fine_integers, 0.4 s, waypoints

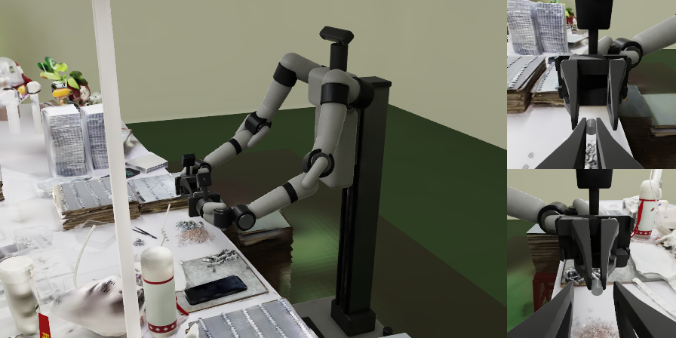R 514 41 142, -1 100 0, 100 1 0, 32. L 517 66 145, -1 -100 0, -100 1 0, 8. Camera 928 1692 845, -33 -88 -34, -94 35 0
51388,4101,14206,-12024,-12110,-12064,3168,51672,6562,14467,12047,-12124,12020,760

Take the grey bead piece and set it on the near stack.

51563,4205,14186,-12098,-11995,-12112,3039,51620,6538,14413,12086,-12093,12017,452
